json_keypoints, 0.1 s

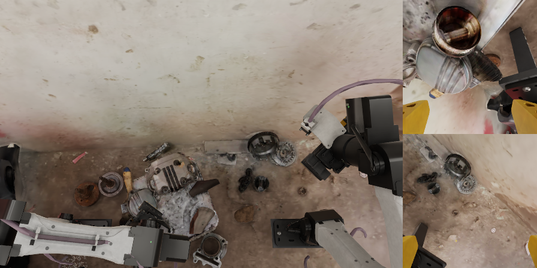R 186 -321 257, 42 3 -91, 66 -70 28, 94. L 23 138 87, 31 28 -91, -80 60 -9, 69. Camera -27 -47 893, 35 2 -94, 0 -100 -2
{"right": {"points": [136.0, -325.0, 366.4, 148.2, -281.3, 241.5, 223.7, -360.7, 273.2]}, "left": {"points": [-14.6, 104.9, 196.3, -13.1, 165.1, 83.3, 58.3, 111.8, 91.2]}}

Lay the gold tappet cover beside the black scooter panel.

{"right": {"points": [135.8, -325.2, 366.3, 148.0, -281.5, 241.4, 223.5, -360.9, 273.0]}, "left": {"points": [-49.6, 77.7, 184.4, -22.4, 146.8, 79.9, 31.2, 74.2, 84.9]}}
